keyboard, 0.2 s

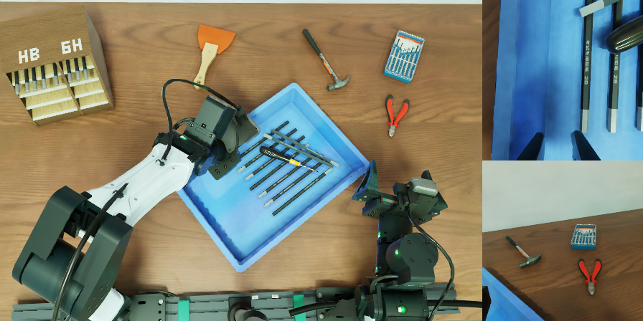R 317 708 216, 17 12 98, 98 10 -18, 99. L -3 822 297, 29 89 35, 63 10 -77, 18. Camera 885, 3 95 32, 100 -3 0

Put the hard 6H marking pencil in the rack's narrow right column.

L> a1 f1 x1
